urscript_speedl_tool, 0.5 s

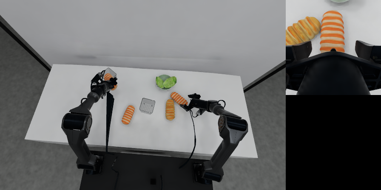R 323 981 369, -46 77 45, 69 0 72, 91. L -203 893 457, 10 82 57, -71 46 -53, 49. Camera 1047, 1 92 39, 100 -1 0

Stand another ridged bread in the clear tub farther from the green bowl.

speedl(in_tool([0.000, 0.000, 0.000, 0.00, 0.00, 0.00]), a=5) # right
rq_move(26) # right
speedl(in_tool([-0.055, -0.026, -0.010, 0.07, 0.24, -0.68]), a=5) # left
rq_move(156) # left
